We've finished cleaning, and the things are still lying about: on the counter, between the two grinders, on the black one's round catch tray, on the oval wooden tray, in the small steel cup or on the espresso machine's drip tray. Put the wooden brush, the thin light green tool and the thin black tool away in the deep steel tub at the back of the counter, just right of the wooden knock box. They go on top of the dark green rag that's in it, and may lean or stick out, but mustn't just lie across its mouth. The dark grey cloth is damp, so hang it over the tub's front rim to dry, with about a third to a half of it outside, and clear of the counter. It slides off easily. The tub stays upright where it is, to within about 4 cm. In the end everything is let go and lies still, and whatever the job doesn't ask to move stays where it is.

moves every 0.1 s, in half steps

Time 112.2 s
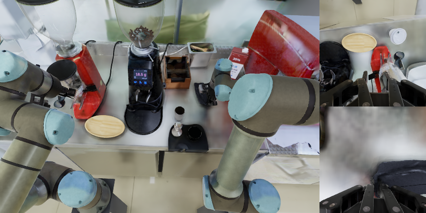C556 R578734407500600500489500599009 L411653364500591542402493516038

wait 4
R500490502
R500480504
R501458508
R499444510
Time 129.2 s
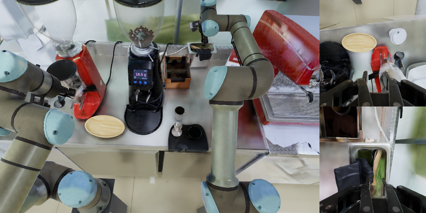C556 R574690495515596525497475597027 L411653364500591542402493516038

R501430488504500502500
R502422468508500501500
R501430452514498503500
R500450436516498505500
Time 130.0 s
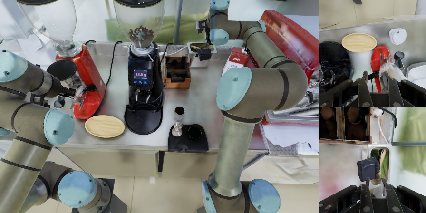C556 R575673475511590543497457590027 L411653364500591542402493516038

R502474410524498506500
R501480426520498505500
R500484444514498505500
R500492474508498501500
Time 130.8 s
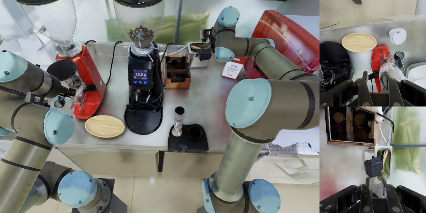C556 R575669462508584554497446584027 L411653364500591542402493516038

hold
hold
hold
hold
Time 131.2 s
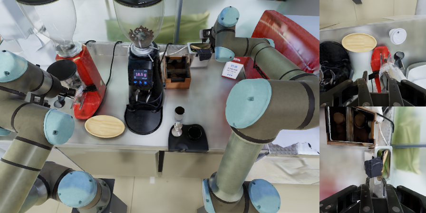C556 R575669462507584554497446584027 L411653364500591542402493516038

hold
hold
hold
hold
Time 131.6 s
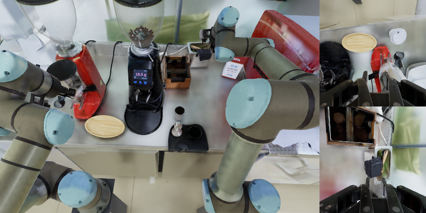C556 R575669462507584554497446584027 L411653364500591542402493516038

hold
hold
hold
hold
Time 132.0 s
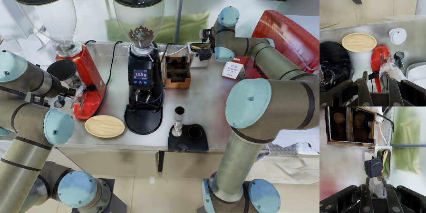C556 R575669462507584554497446584027 L411653364500591542402493516038

done
